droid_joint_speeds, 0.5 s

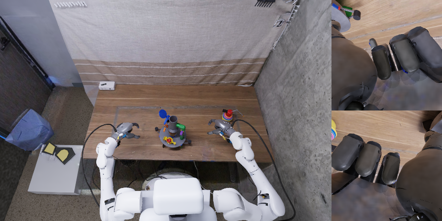R joints -77 -56 19 -130 -10 -20 37, 491 -256 210, 8 45 -89, -96 28 6, 60, tips -56 -130 234, -56 -200 235, -22 -142 136, 2 -144 130, 17 -149 127. L joints 68 24 -25 -128 32 -9 -54, 472 247 219, 7 -40 -91, 99 16 0, 57, tips -79 136 216, -78 203 217, -40 150 120, -16 154 117, 1 158 112. Camera -108 40 1402, 54 1 -84, -1 -100 -2

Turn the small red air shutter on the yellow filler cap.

[0.00, 0.00, 0.00, 0.00, 0.00, 0.00, 0.00, 0.35, 0.000, 0.000, 0.000, 0.000, 0.000, 0.000, 0.000, 0.000, 0.000, 0.000, 0.000, 0.000, 0.000, 0.000, 0.000, 0.01, -0.05, -0.04, 0.03, 0.02, 0.09, 0.02, 0.37, 0.000, 0.000, 0.000, 0.000, 0.000, 0.000, 0.000, 0.000, 0.000, 0.000, 0.000, 0.000, 0.000, 0.000, 0.000]
